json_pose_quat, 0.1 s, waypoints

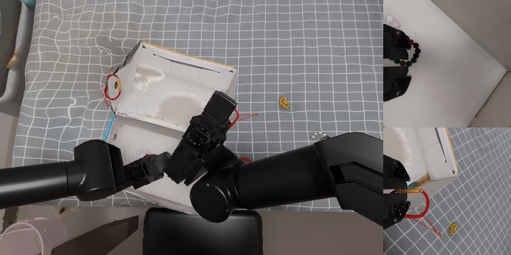R 463 -44 241, 53 -32 -78, -57 -82 -5, 6. L 327 165 49, 18 -18 -97, -90 -42 -8, 11. Camera 304 2 868, 20 5 -98, 2 -100 -5
{"right": {"position": [0.463, -0.044, 0.241], "rotation": [0.077, 0.898, -0.290, 0.321], "gripper": 0.006}, "left": {"position": [0.327, 0.165, 0.049], "rotation": [0.029, 0.835, -0.536, 0.125], "gripper": 0.011}}

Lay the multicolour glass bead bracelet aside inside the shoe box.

{"right": {"position": [0.468, -0.042, 0.224], "rotation": [0.078, 0.897, -0.293, 0.321], "gripper": 0.000}, "left": {"position": [0.323, 0.164, 0.046], "rotation": [0.032, 0.839, -0.530, 0.119], "gripper": 0.000}}
